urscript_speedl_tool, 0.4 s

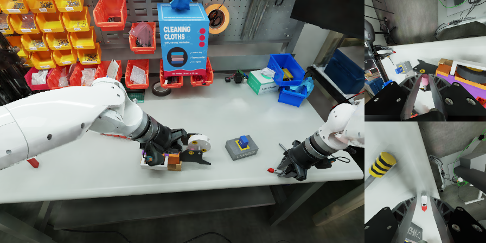R 348 640 368, -28 96 8, -28 0 -96, 28. L -11 517 370, 50 84 20, -86 50 7, 13. Camera 658, 0 73 69, 100 0 0

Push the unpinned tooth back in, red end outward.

speedl(in_tool([-0.022, 0.001, 0.007, 0.01, 0.67, -0.01]), a=5) # right
rq_move(170) # right
speedl(in_tool([0.000, 0.000, 0.000, 0.00, 0.00, 0.00]), a=5) # left
rq_move(255) # left
